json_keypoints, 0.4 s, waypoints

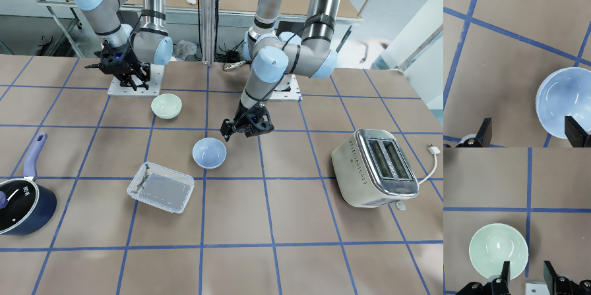R 252 -250 188, -1 11 -99, 2 -99 -12, 42. L 438 114 133, 5 -15 -99, 35 -93 16, 82. Camera 812 19 706, -50 6 -87, 2 100 6
{"right": {"points": [253.0, -264.2, 306.9, 251.7, -219.4, 191.3, 252.9, -281.3, 184.1]}, "left": {"points": [432.0, 132.1, 251.3, 455.7, 67.2, 140.9, 420.6, 161.2, 124.8]}}

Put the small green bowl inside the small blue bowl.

{"right": {"points": [215.3, -261.8, 213.0, 214.6, -213.3, 99.0, 215.3, -274.3, 89.7]}, "left": {"points": [431.8, 185.6, 296.9, 456.2, 117.7, 187.0, 420.2, 217.6, 169.9]}}
